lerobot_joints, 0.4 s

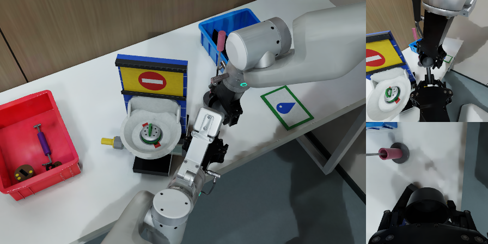R joints 108 10 -123 -70 -127 -48 -40, 542 -49 179, 27 -1 -96, -96 2 -27, 59. L joints -47 42 75 -97 -56 9 5, 501 -2 155, 62 -69 -37, -75 -66 -3, 14. Camera 151 252 830, 50 -26 -83, -46 -89 0
{"right_j1.pos": 107.8, "right_j2.pos": 9.7, "right_j3.pos": -123.3, "right_j4.pos": -70.0, "right_j5.pos": -127.4, "right_j6.pos": -47.9, "right_j7.pos": -39.8, "right_grip.pos": 84, "left_j1.pos": -47.1, "left_j2.pos": 42.0, "left_j3.pos": 74.6, "left_j4.pos": -97.2, "left_j5.pos": -56.4, "left_j6.pos": 9.0, "left_j7.pos": 4.7, "left_grip.pos": 19}

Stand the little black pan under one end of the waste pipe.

{"right_j1.pos": 107.8, "right_j2.pos": 9.7, "right_j3.pos": -123.3, "right_j4.pos": -70.0, "right_j5.pos": -127.4, "right_j6.pos": -47.9, "right_j7.pos": -39.7, "right_grip.pos": 64, "left_j1.pos": -47.2, "left_j2.pos": 42.0, "left_j3.pos": 74.7, "left_j4.pos": -97.3, "left_j5.pos": -56.3, "left_j6.pos": 9.1, "left_j7.pos": 5.0, "left_grip.pos": 0}
